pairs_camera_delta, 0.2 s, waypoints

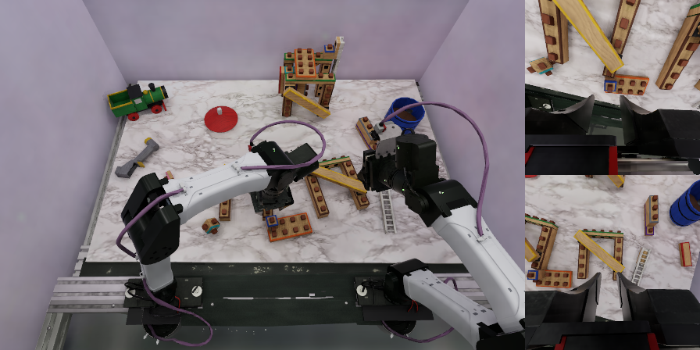R 272 -5 771, -22 -33 92, 96 -24 14, 32. L 19 87 792, -10 24 96, 96 -24 16, 50. Camera 848, 0 -48 -88

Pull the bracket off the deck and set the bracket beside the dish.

R: position x=+0 y=+0 z=+0 grip=+1 | L: position x=+4 y=+13 z=+6 rotation rx=-0.6 ry=+2.3 rz=+2.3 grip=+1
